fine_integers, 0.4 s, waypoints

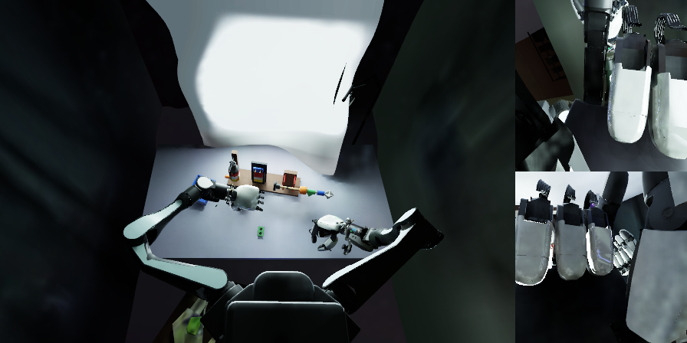R 234 -177 74, -56 73 -40, -83 -52 20, 20, tips 43 100 72, 45 53 77, 22 79 11, 36 77 -2, 48 76 -19. L 352 115 156, -10 -8 -99, -2 -100 8, 38, tips 16 -106 83, 20 -40 83, 16 -73 18, 32 -72 8, 49 -71 -4. Camera -127 50 1248, 51 3 -86, 6 -100 0
23427,-17717,7420,-19877,12764,14475,1985,4282,9969,7209,4524,5265,7720,2249,7867,1093,3571,7747,-235,4751,7650,-1904,35157,11476,15560,30554,-391,-1485,3846,1560,-10560,8290,1999,-4040,8327,1561,-7307,1786,3203,-7223,761,4871,-7125,-355

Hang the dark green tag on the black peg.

23433,-17737,7401,-19882,12771,14477,2587,4286,9887,7190,4517,5344,7694,2246,7866,1089,3571,7747,-235,4752,7650,-1903,25655,6021,5435,30538,-966,-8069,3783,1565,-10506,8284,2006,-4092,8313,1561,-7307,1786,3203,-7223,761,4871,-7125,-355
